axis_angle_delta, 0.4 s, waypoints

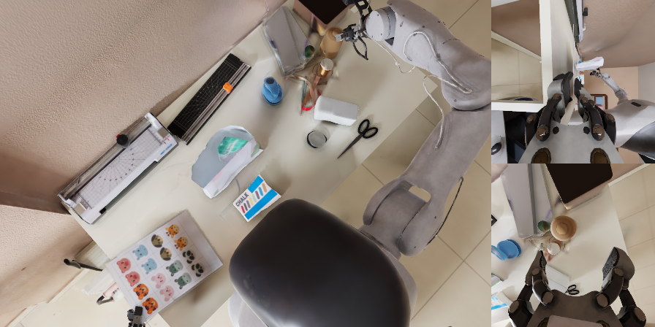R 414 -674 163, 40 -19 -90, -43 -90 0, 110. L 269 383 49, 66 -75 -10, -2 -15 99, 2. Camera 187 18 1236, 15 -14 -98, -70 -72 0

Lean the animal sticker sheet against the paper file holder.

right position: 0.0 0.0 0.0; rotation: 0.45 -0.26 0.86 0.1; gripper: 11.0
left position: 1.3 -0.5 7.7; rotation: -0.44 -0.04 -0.90 6.7; gripper: 0.0
